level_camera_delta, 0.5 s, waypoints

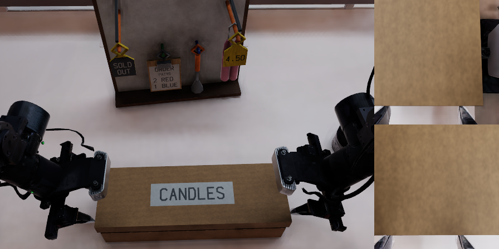R 185 642 293, -51 86 -1, -3 0 100, 57. L -180 645 283, 51 86 2, 3 0 -100, 57. Camera 721, -1 82 58, 100 1 0

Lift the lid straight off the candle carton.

R494482558499499502499 L502481558500500498499
